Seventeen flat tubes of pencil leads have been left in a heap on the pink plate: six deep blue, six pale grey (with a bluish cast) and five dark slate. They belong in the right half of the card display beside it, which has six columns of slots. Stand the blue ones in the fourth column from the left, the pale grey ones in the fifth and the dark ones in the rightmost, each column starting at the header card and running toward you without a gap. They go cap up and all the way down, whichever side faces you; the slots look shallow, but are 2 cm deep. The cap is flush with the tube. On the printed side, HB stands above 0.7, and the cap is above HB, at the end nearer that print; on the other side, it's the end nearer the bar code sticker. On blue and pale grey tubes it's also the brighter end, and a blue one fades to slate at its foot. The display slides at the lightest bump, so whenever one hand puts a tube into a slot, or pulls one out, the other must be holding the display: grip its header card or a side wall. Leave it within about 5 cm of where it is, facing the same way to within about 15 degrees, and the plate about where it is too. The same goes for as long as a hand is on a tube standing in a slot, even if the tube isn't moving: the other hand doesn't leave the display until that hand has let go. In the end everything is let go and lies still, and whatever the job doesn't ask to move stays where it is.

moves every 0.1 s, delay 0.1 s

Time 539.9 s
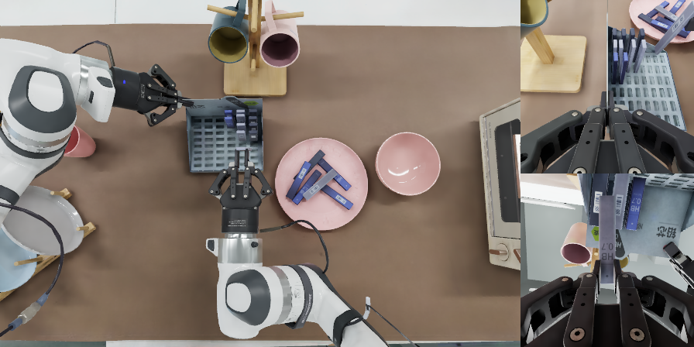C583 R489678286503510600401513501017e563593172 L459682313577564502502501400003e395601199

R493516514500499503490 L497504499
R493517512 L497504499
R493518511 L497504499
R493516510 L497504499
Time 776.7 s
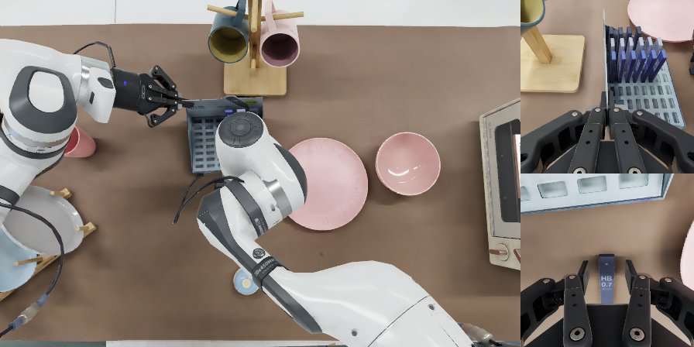C583 R490711261498597474600500493045e561605190 L460683313577564501501500400003e395601199

R501496509 L497502501
R500502507 L497502501
R498506505 L497502501
R498506504 L497502501
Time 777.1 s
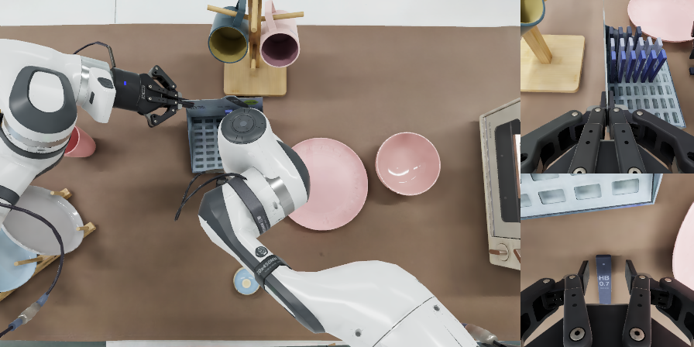C583 R491709262498597475600500492045e561605190 L460683313577564501501500400003e395601199

R498509504 L497502501
R498511504 L497502501
R497512504 L497502501
R497512505 L497502501
R497510505 L497502501
R496508505 L497502501
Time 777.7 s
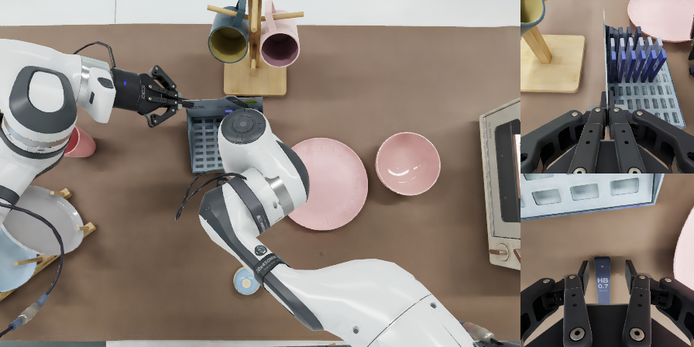C583 R491711262498597474600500492045e561606190 L460683313577564501501500400003e395601199

R496507506 L497502501
R496506506 L497502501
R496506506 L497502501
R496506506 L497502501
R496504505 L497502501
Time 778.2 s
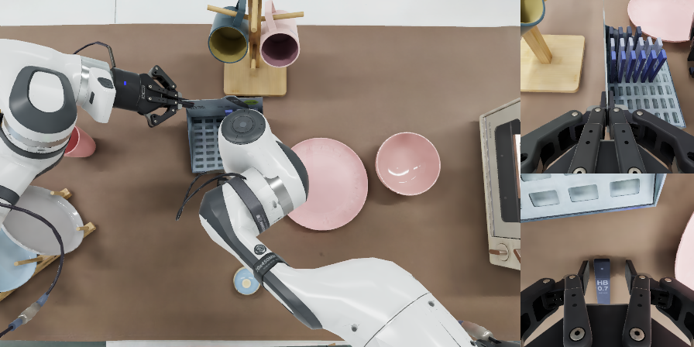C583 R491712262498597474600500492045e560606190 L460683313577564501501500400003e395601199

R497502504 L497502501
R497500503 L497502501
R498499502 L497502501
L497502501
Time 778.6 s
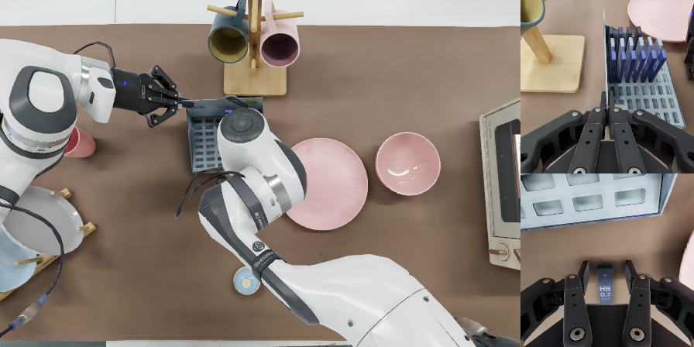C583 R490713263498597475600500492045e560607191 L460683313577564501501500400003e395601199

L497502501
R501499498 L497502501
R501499498 L497502501
R501499498 L497502501
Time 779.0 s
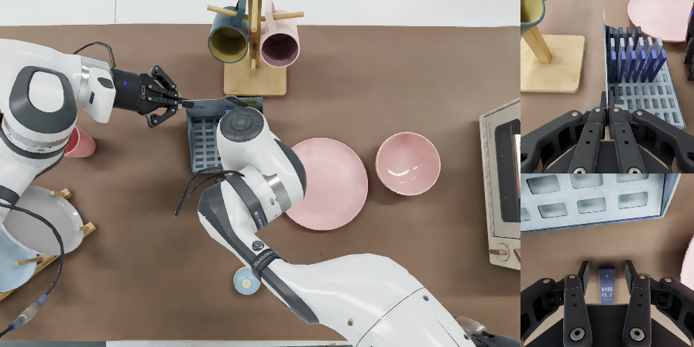C583 R490713264498597475600500492045e560608191 L460683313577564501501500400003e395601199

R502499498 L497502501
R502499498 L497502501
R502499498 L497502501
R502499498 L497502501
R502499498499500499460 L497502501
R501499499499500499460 L497502501
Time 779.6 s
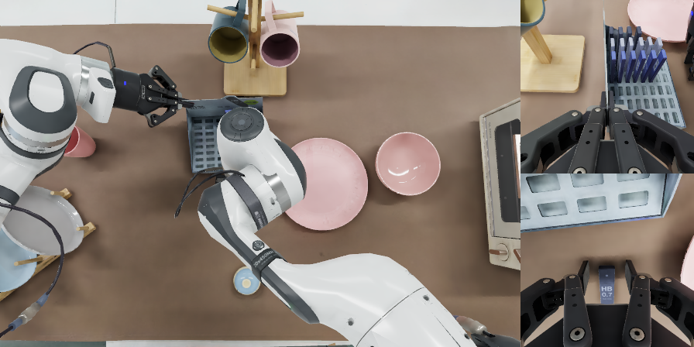C583 R490713264498597474600500492045e560608191 L460683313577564501501500400003e395601199

R501499500499500500460 L497502501
R500500501500500500471 L497502501
R500501500500500500483 L497502501
R499501500500500500483 L497502501
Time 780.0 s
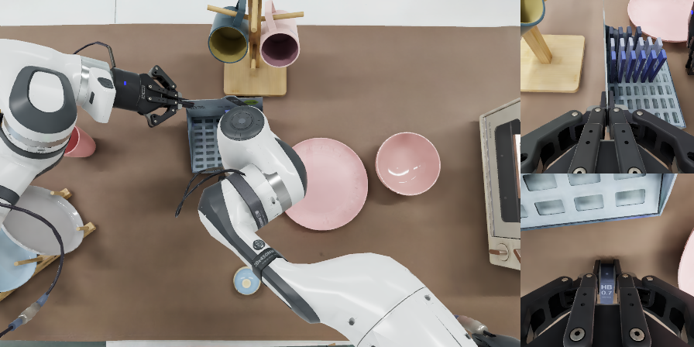C583 R490713263498596474600500492018e560607191 L460683313577564501501500400003e395601199

R499501500500500500483 L497502501
L497502501
L497502501
L497502501
L497502501
R500491501 L497502501
R500481501 L497502501
R500465500503499500490 L497502501
R500453500507498499490 L497502501
R501452498514495498490 L497502501
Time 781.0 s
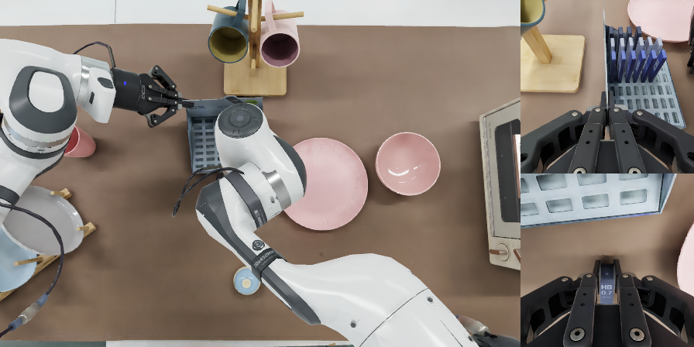C583 R489709264497597474600501493018e560607191 L460683313577564501501500400003e395601199

R503456495521493496490 L497502501
R504466492525492495490 L497502501
R506474489527493494490 L497502501
R509479488527493494490 L497502501
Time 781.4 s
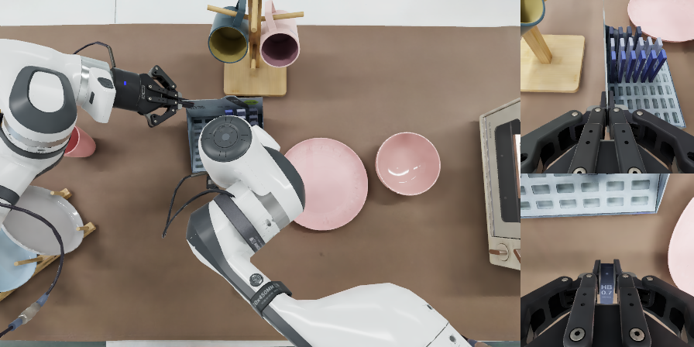C583 R486697266499600491600501501018e562600184 L460683313577564501501500400003e395601199

R512480490528493494490 L497502501
R513480491528493494490 L497502501
R513479491527494494490 L497502501
R511479490527494494490 L497502501
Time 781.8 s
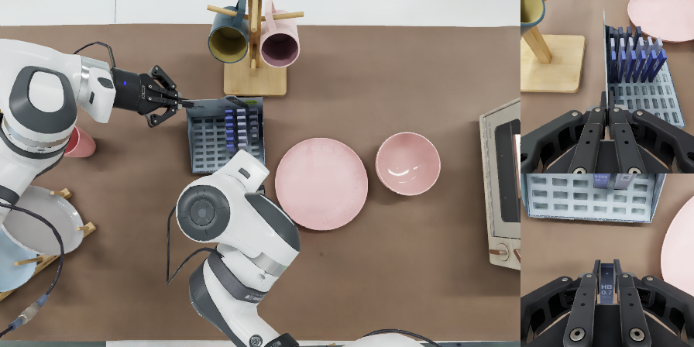C583 R485692265505598518599493509018e564593175 L460683313577564501501500400003e395601199

R510478490527493494490 L497502501
R508478491526493494490 L497502501
R508478490526493494490 L497502501
R507478491526493494490 L497502501
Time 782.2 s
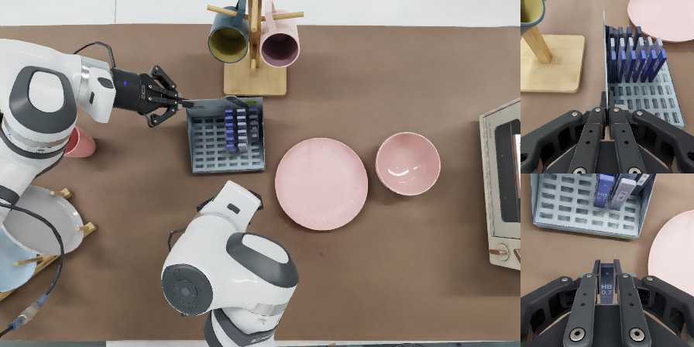C583 R485688265511590543597481514018e566589168 L460683313577564501501500400003e395601199

R506478491526493495490 L497502501
R505478490525493494490 L497502501
R505478490524493494490 L497502501
R506478490524493493490 L497502501
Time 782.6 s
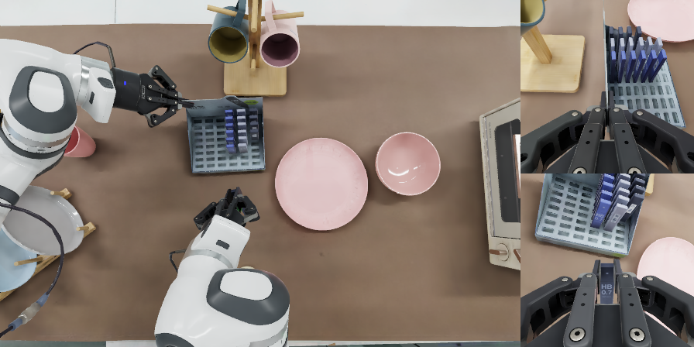C583 R484683264514575565594469515018e567587163 L460683313577564501501500400003e395601199

R506477491525494492490 L497502501
R506476491525494492490 L497502501
R505476491525494492490 L497502501
R504476491525495492490 L497502501
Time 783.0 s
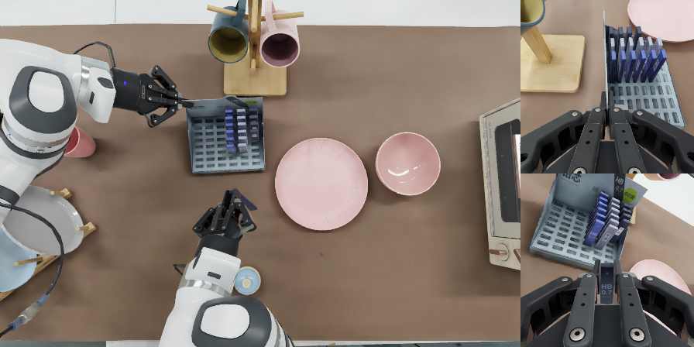C583 R484678263517555582589456512018e566587160 L460683313577564501501500400003e395601199

R504477491525495491490 L497502501
R502479492525495491490 L497502501
R500481493525495491490 L497502501
R499488495518496494490 L497502501
